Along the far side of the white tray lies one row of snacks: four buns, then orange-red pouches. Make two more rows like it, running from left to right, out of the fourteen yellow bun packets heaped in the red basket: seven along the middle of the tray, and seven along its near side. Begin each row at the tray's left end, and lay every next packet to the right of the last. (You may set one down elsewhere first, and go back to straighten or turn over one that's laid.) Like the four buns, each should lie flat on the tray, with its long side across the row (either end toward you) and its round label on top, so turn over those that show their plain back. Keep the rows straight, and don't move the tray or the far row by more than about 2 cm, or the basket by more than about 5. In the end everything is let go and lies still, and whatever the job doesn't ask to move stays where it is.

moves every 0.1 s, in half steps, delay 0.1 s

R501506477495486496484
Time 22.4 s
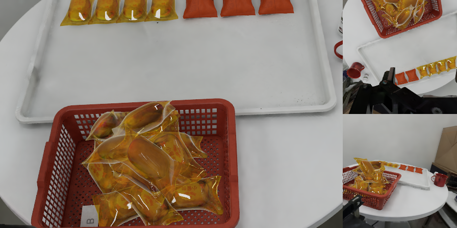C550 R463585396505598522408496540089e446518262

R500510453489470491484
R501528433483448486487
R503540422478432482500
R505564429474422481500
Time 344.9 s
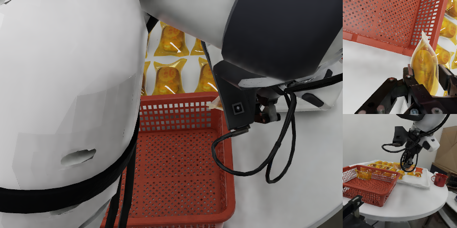C550 R510675398467586539476452585040e496533308

R632598482522442502490
R585644501522448505490
R551676514522454505490
R518666525517468504490
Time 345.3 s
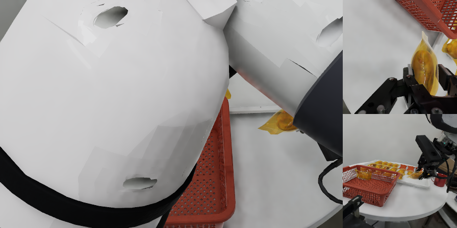C550 R529685392458583536456447572040e508543306

R496644533513480503490
R496602533509488502490
R498568530505492497490
R506542524504494495490
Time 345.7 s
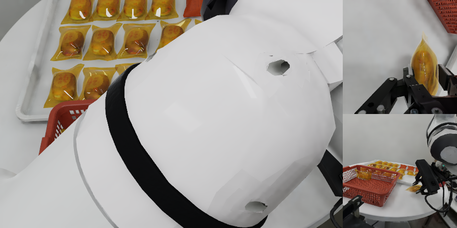C550 R528704394451579536453441565040e520560309

R509530518504494493490
R511522509504494493522
R509518505501494493522
R509518502501494493522
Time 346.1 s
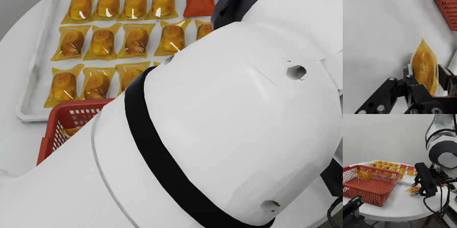C550 R528707397451579536452440565043e521564311

R509516502502494494515
R507516504502496494506
R506516502502496494500
R506516502501496496500
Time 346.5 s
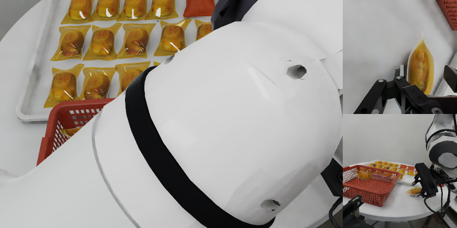C550 R528707397451579536451441564061e521564311

R503512503
R503506503
hold
hold
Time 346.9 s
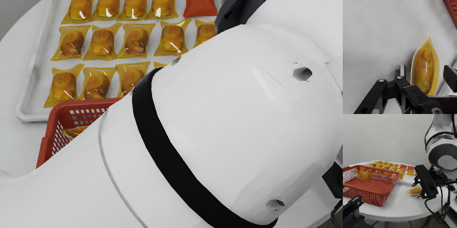C550 R529709397452580536449441563061e521566311

hold
R496486489
R492474478
R499448473494500495516
R504422470491500490516
